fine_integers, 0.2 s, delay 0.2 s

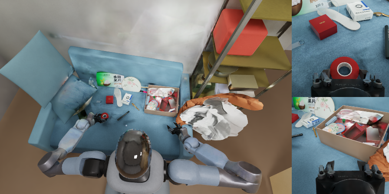R 403 -232 164, 69 37 -62, 47 -88 0, 60. L 491 368 11, 60 -32 -73, -49 -87 -3, 70. Camera -105 -42 1425, 51 2 -86, 8 -100 2
40341,-23218,16385,-25699,-6459,-12505,5966,49076,36778,1099,26857,-7256,10699,6965

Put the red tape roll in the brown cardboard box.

39617,-23528,16183,-25734,-6420,-12455,6019,49104,36763,1102,26848,-7260,10720,2884
